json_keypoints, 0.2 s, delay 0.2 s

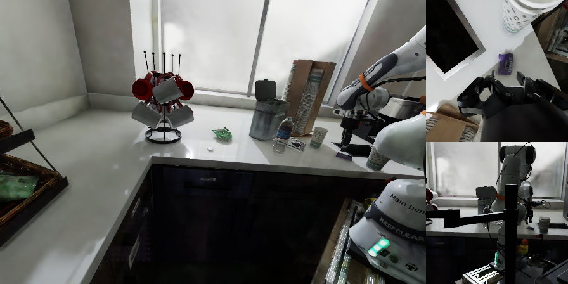R 449 206 52, 3 -13 -99, -98 -20 -1, 64. Camera -655 160 392, 68 60 -42, 70 -71 11
{"arm": {"points": [445.0, 222.1, 170.6, 490.0, 214.2, 52.0, 407.9, 197.8, 51.5]}}

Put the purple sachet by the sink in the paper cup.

{"arm": {"points": [445.7, 222.8, 163.7, 490.7, 214.9, 45.1, 408.5, 198.4, 44.6]}}
